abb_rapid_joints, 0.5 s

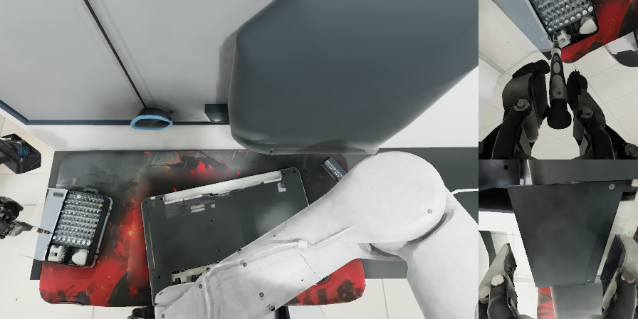R joints -11 -101 -31 -101 -20 22 71, 131 85 24, 5 1 -100, 98 19 5, 91. L joints -38 4 40 -120 2 -8 -83, 264 398 198, -7 -4 -100, -55 -83 8, 16. Camera 187 9 760, 33 1 -94, 0 -100 -1
T_ROB_R: MoveAbsJ [-11.0,-100.7,-31.4,-101.3,-20.3,22.0,70.8], vmax, fine, tool0;
T_ROB_R: g_MoveTo 90.7;
T_ROB_L: MoveAbsJ [-37.6,4.0,39.9,-119.6,2.1,-8.4,-83.1], vmax, fine, tool0;
T_ROB_L: g_MoveTo 16.1;

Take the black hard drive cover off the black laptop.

T_ROB_R: MoveAbsJ [-10.0,-101.8,-32.0,-100.8,-20.4,22.8,70.4], vmax, fine, tool0;
T_ROB_R: g_MoveTo 85.8;
T_ROB_L: g_MoveTo 0.0;
